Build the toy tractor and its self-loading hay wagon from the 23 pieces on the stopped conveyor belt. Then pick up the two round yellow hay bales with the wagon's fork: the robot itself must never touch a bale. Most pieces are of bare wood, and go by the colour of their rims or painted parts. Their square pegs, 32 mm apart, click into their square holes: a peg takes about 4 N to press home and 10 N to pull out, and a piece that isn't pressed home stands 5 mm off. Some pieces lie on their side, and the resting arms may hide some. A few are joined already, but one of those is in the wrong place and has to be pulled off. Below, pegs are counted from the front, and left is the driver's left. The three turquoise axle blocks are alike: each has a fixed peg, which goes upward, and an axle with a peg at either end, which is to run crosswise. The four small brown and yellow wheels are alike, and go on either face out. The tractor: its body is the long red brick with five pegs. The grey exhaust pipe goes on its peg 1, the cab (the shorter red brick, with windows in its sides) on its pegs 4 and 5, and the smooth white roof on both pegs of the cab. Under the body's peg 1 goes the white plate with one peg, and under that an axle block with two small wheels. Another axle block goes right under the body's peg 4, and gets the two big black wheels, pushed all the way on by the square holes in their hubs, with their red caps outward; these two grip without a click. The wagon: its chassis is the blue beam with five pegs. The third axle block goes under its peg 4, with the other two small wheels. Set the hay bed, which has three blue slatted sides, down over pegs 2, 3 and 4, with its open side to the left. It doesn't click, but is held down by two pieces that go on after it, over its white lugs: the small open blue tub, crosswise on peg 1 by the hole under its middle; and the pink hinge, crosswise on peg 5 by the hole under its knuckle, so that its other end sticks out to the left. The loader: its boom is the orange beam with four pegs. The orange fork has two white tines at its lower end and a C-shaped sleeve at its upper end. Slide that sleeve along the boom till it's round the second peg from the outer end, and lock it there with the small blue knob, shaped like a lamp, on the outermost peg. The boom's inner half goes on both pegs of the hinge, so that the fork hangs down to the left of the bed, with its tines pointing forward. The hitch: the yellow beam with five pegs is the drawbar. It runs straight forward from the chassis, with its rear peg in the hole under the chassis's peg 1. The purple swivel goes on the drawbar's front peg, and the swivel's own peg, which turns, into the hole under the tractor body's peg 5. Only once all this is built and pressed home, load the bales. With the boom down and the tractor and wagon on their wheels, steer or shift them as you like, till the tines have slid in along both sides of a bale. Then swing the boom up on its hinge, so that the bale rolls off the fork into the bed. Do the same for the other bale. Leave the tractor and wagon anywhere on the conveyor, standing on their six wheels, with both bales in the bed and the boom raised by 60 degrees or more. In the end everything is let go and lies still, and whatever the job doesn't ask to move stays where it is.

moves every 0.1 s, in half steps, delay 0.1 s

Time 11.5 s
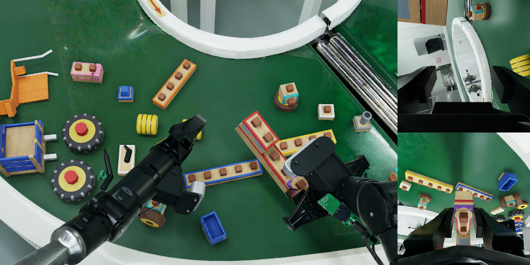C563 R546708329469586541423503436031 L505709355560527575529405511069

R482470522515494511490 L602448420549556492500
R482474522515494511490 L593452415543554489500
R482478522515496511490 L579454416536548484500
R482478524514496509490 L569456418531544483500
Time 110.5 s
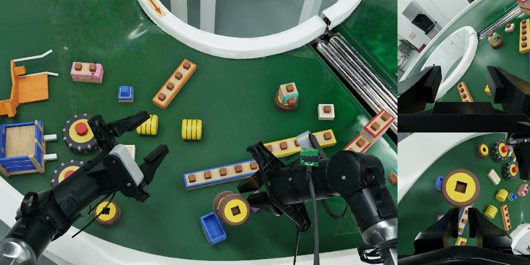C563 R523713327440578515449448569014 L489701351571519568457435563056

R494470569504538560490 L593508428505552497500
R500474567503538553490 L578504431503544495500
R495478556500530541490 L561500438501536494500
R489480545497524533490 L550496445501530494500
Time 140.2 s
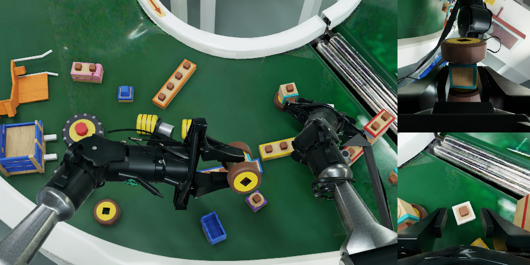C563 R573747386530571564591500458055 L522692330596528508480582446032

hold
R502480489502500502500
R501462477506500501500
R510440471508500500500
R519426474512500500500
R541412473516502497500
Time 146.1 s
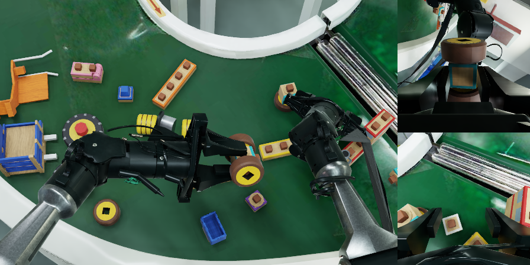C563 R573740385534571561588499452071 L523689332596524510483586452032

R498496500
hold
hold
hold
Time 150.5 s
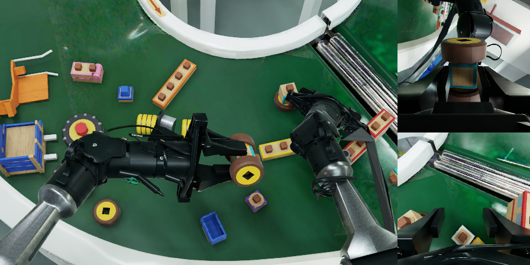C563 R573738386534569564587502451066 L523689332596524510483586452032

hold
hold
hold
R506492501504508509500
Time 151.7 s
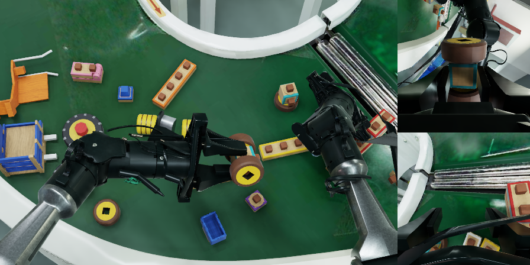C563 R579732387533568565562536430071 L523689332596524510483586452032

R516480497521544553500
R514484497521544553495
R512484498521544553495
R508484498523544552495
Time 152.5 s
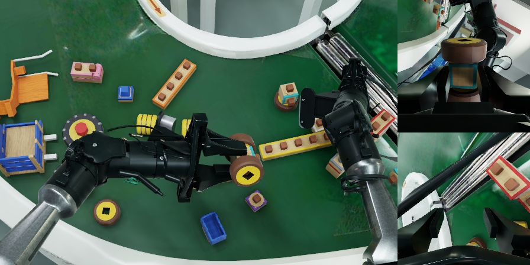C563 R582726386531569565496569428064 L523689332596524510483586452032

R498488500522544557495
R496486503522544557495
R495488503522544557500
R493488504522544557500
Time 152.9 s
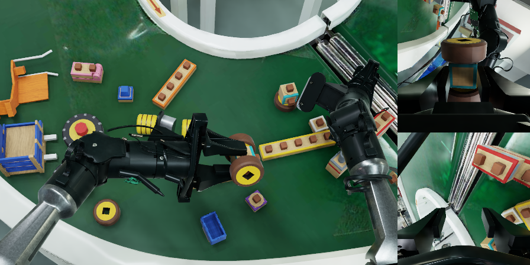C563 R582725385529570565461570441058 L523689332596524510483586452032

R493486504522544557500
R493486504522544557500
R493486506522544557500
R493486506522544559500
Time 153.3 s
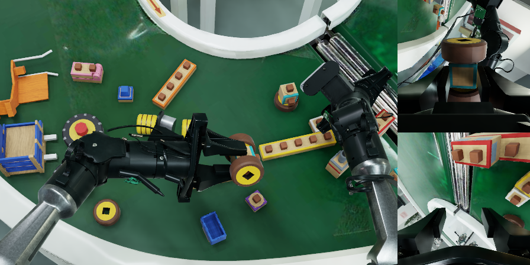C563 R581725385527571565431561462058 L523689332596524510483586452032

R493484506522544559500
R493482506522542559500
R491482508522542557500
R491484508520540555500
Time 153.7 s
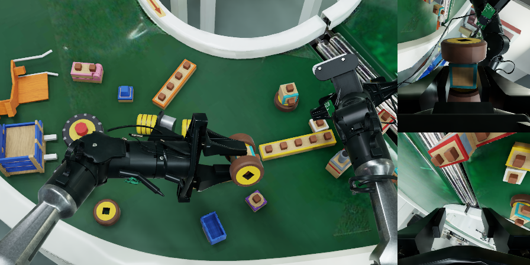C563 R581723385524572565410542488058 L523689332596524510483586452032

R491484508519538553500
R494482509518534549500
R496480509518532545500
R496480509516528540500
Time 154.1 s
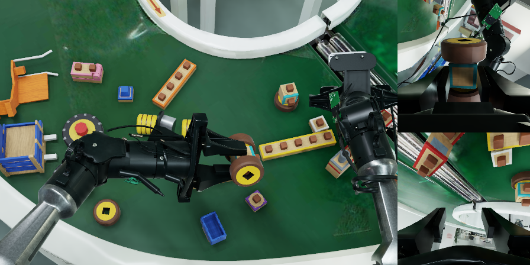C563 R580723385522572565403519511058 L523689332596524510483586452032

R496480509516524536500
R496482509511514524500
R496486509510508516500
R496488509508502511500
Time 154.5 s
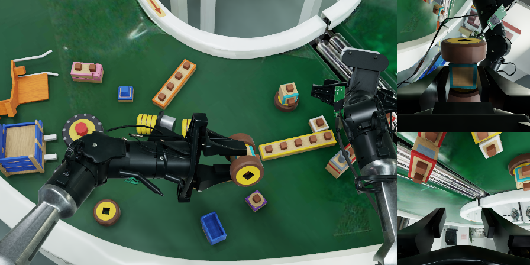C563 R580721385521572566403506525058 L523689332596524510483586452032

R495490507506500509500
R495488507506500507500
R495490507506500507500
R495490507507500507500
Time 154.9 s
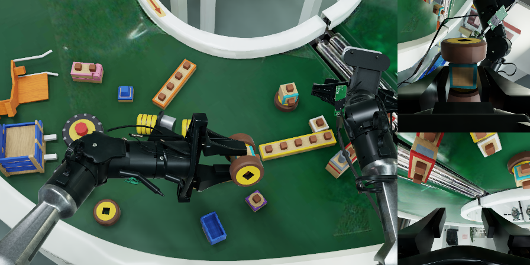C563 R580721385520572566403504525058 L523689332596524510483586452032

R496490509507500505500
R497494507
hold
R498504500
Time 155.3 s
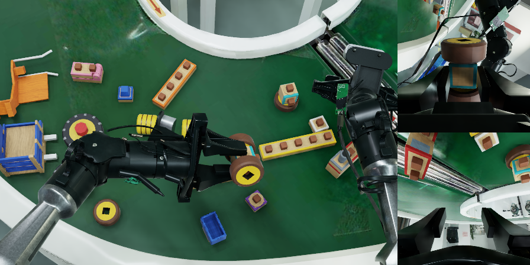C563 R580719386519571568403501526058 L523689332596524510483586452032

R500504500
R500504500
hold
hold
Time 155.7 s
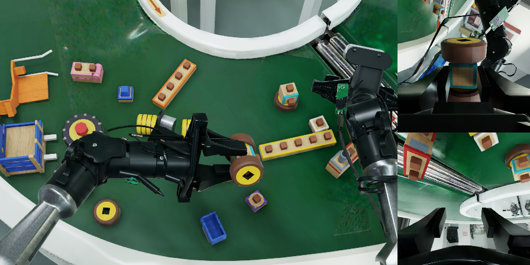C563 R580720386519571568403501526058 L523689332596524510483586452032

hold
R489520496494488499493 L503502487494502499490
R478538492487476499493 L509504474485504499490
R465556487483460497500 L514506458477506499490
R456564485483450497500 L517508445471506498490
R452566485487444499500 L516506439469508498490
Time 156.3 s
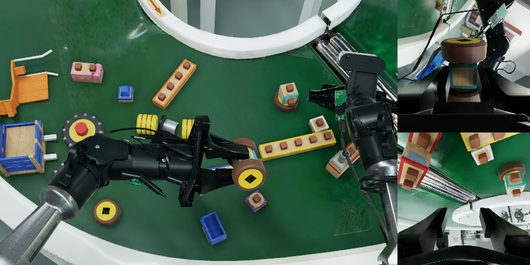C563 R576726384509575565401502512051 L524690330597525508483583447032

R450562486492442500500 L516504438469508498490
R455552489498446500500 L512504440469508498490
R459544490502452502500 L511504443471508498490
R466534495503464504500 L509504447473506499490
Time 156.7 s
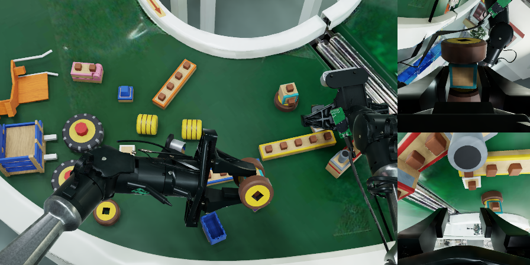C563 R570735381490578561402502481051 L527691322597525503482575436032

R473526495505472503500 L508504449475506499490
R479518498503482504500 L504502462484506499490
R485512499501492504500 L503502475490504500490
R490508500499498506500 L500502482494504499490
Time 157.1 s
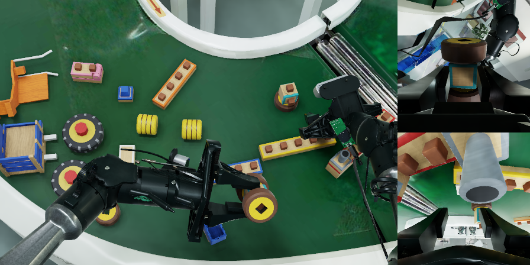C563 R567738380481577561406504466051 L528691317597525499482568429032

R490508500497500507500 L501502484494504499490
R489508498497500507500 L501502485494504499490
R489508498497500507500 L501502485496504499490
R491508498497500505500 L501502485
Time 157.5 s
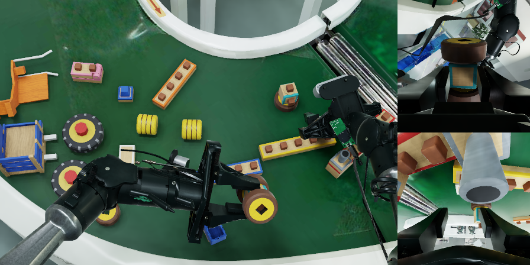C563 R567738380480577561406503466051 L528691317597525499482567428032

R493508497 L500500490
R496506499 L501498494
R498502498
hold
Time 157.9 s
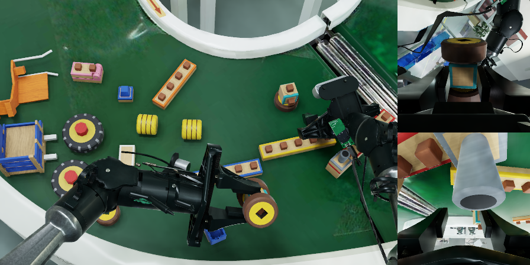C563 R566739380479577561406501466051 L528691315597524497481567428032

hold
hold
hold
hold
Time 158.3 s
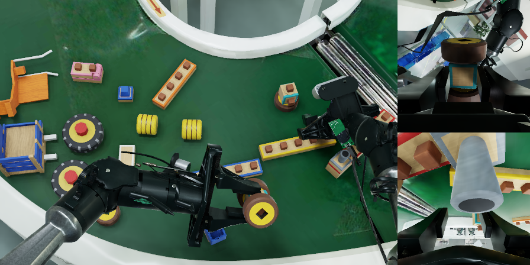C563 R566740380479577560406501466051 L528691315597524497481567428032

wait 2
R496516503
R493534504500498500500
R491544506
R491548506
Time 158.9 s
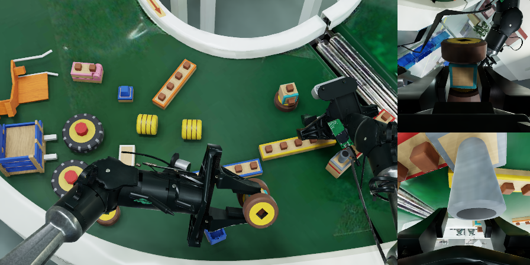C563 R566741380478577560406500466051 L528691315597524497481567428032

R495534507
R502520510502500500500
R504508507
R504500507
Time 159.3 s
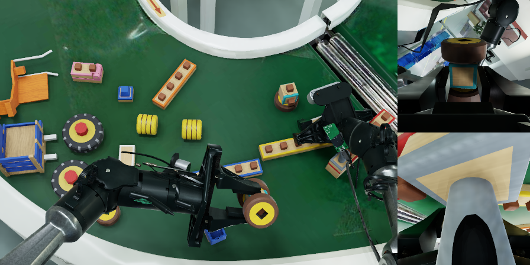C563 R565747381478578559406500465051 L528691315597524497481567428032

R506496507504502499460
R506496507504502499460
R506496507504502499465
R505496505504502499471
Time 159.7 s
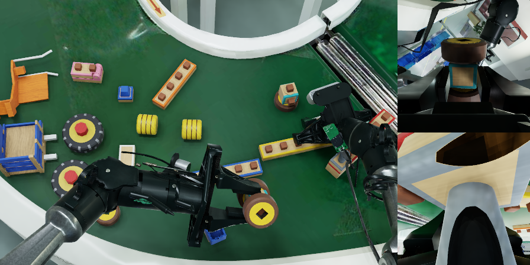C563 R565747381478578559406500465031 L528691315597524497481567428032

R505498505504502499471
R502498502502500500471
R498480500
R494460499500498500490
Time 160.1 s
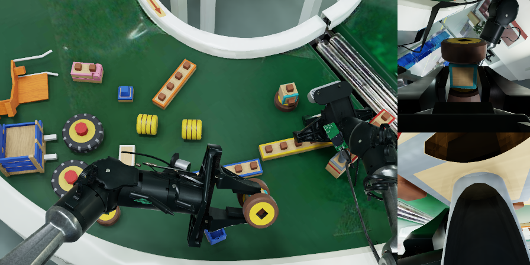C563 R565747382478576561406500466031 L528691315597524497481567428032

R494450499
R495444497
R499458494
R504474491
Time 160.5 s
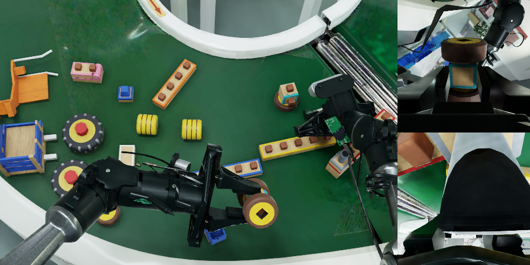C563 R565741383478576561406501465031 L528691315597524497481567428032

R505488493
R503492493
R501494494
R498494492
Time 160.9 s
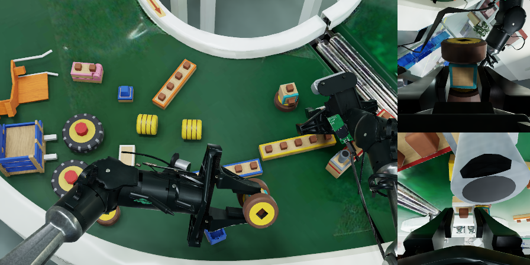C563 R565739383478576561406500466031 L528691315597524497481567428032

R498494492
R499494494
R499496494
R499500496
hold
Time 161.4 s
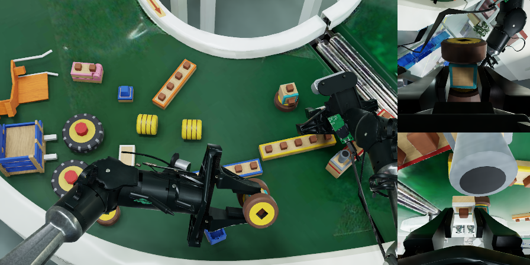C563 R565738382478576561406500465031 L528691315597524497481567428032

hold
hold
R493494487494508509490 L498500500
R487486474492514520490 L498500502
R477476460486520533490 L496498503
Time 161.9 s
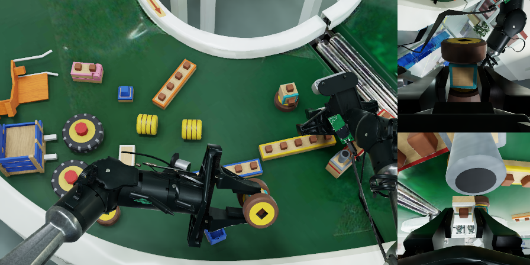C563 R565738381477577560406498467031 L528691315597524497481567428032

R469472451486522540490 L496498503
R464468444481526549490 L497498505
R461466441480528551490 L495496507
R460464437477530556490 L495496507
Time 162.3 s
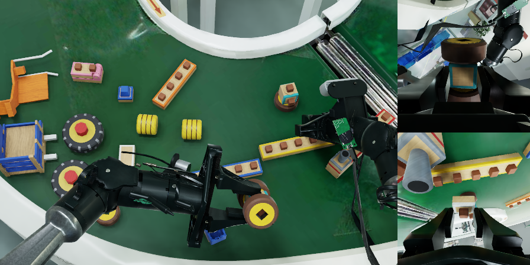C563 R561732373470576558405477481031 L528691315597524496481566428032

R458466433475530556490 L495496507502498502490
R457466431473528557490 L495496507
R455468430473528559490 L496496509
R455470430471528559490 L496496509
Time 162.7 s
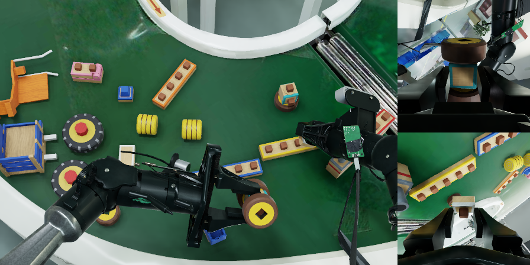C563 R555723362459572556414449502031 L528691315597524496481566427032

R453470430469526559490 L496498509
R453470430467524560490 L496498509504498501490
R452470428468524562490 L494498509
R452472428466522562490 L494496509
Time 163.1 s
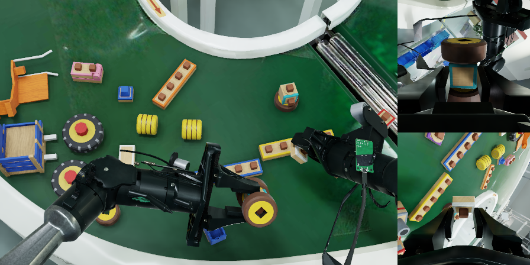C563 R549715350448565556434428523031 L527690315597524497481566427032

R454472428464520563490 L496496509
R455472430464518563490 L497496507
R455472430464518563490 L497496507504498501490
R455472432462516565490 L495498505
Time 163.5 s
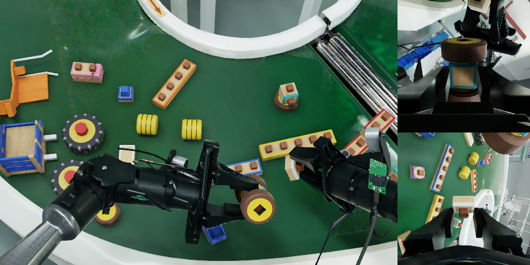C563 R544707339439556556463417542031 L527690316597524498482567428032

R455472432462514565490 L495498507
R458474435462512565490 L496498509
R461476439464510563490 L496500509
R464480446467506558490 L495500507
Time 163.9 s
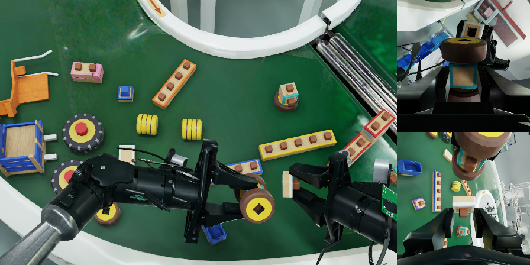C563 R540699328432544558495418557031 L527689317597524498482567428032

R468484454470504553490 L495498507
R470488461473500546490 L497498507
R473490467474498544490 L497498507502498500490
R476498481480494533490 L497498505
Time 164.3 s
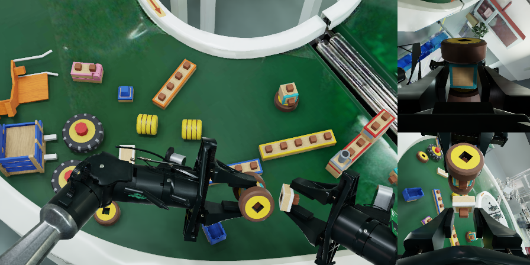C563 R538695321428535560517425564031 L526689317597524498482568428032

R478504490484492524490 L497500505
R479510496487490517490 L497502505
R479512498489490515490 L497502507
R479512498489490515490 L499502504
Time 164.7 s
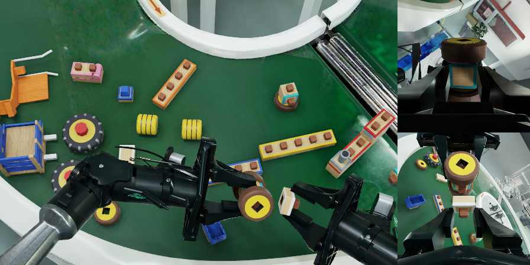C563 R538693319427532561523428566031 L526689317597524499482568429032

R479512498489490515490
R481512498490490512490
R485512497493492507490
R491506498497494505490
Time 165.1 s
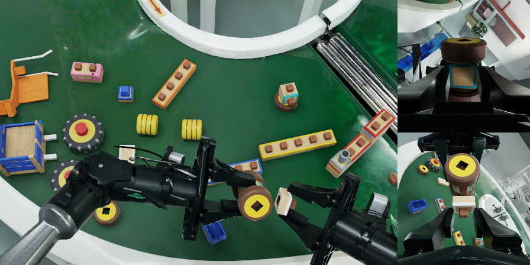C563 R536694319424531558525432569031 L526689317597524499482568429032

R495502497
R497500496
hold
hold
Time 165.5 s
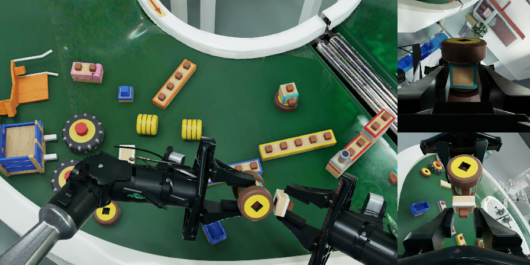C563 R535695319423530556525433570031 L526689317597524499482568429032

hold
R490496500
R481494498 L500500500
R479494498
R482492502 L502500498
R491492508 L501500496500502500490
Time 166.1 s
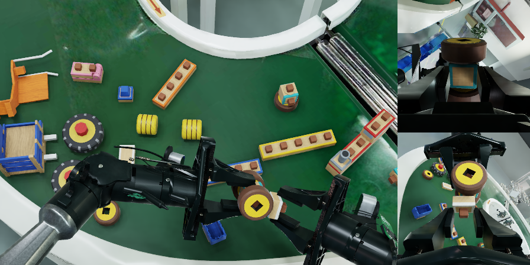C563 R532695318422530554523433571031 L526689318597524499483568429032

R496492511 L501500496
R499490516502504502490 L504498489500506500490
R501488522 L505498483500506500490
R501496522 L506494480500508498490
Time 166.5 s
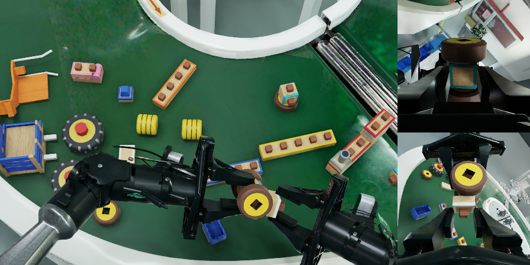C563 R532695319422530555525434571031 L526689318597524500483568429032

R498504519502502498490 L510488478499508496490
R497500515 L509490476500510498490
R499490513504502497490 L509494474500510498490
R500478508504502501490 L507502476500510500490
